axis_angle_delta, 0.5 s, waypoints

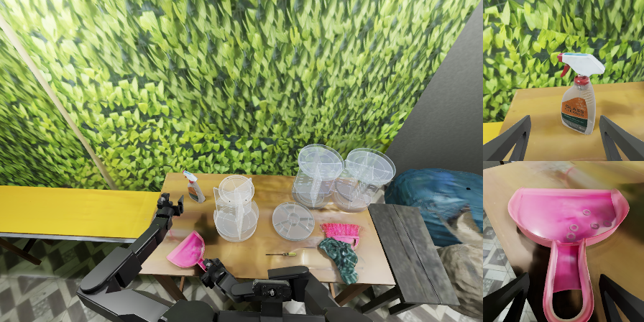R 304 257 21, 53 68 -50, 79 -61 1, 69. L 568 420 211, 98 -9 -18, -10 -100 0, 68. Camera -68 61 1170, 68 3 -73, 4 -100 -1

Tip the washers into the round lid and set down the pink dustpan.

right position: 0.1 0.0 0.1; rotation: 0.99 -0.02 -0.14 0.5; gripper: 1.2
left position: 0.0 0.0 0.0; rotation: -0.12 -0.80 -0.59 0.1; gripper: 6.9
